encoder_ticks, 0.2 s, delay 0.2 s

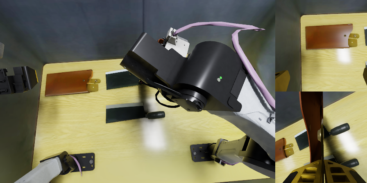R joints 55 103 124 -91 25 75, 264 -50 305, 52 2 -85, -34 -91 -23, 2. L joints 14 78 98 -83 6 11, 277 359 299, 47 1 -89, 2 -100 0, 91. Camera 94 17 697, 28 -2 -96, -7 -100 0
2679,3215,3455,1017,2331,2898,2,2203,2931,3159,1106,2114,2172,91

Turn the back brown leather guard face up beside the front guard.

2725,3259,3498,1133,2228,2974,0,2203,2931,3159,1106,2114,2172,92
